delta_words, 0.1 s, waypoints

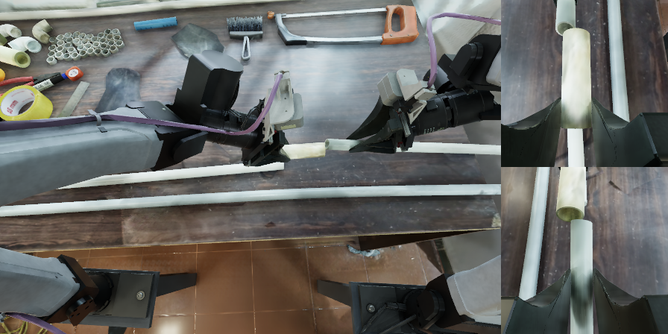R 188 449 226, -91 42 -6, -7 1 100, 21. L 53 443 208, 89 45 1, 1 -2 -100, 28. Camera 540, -3 93 37, 100 3 0

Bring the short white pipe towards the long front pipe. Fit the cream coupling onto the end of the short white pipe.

R left 1 up 1 near 1 tipaway 0 close 21 L right 6 down 2 away 10 ccw 2 tipleft 1 close 28
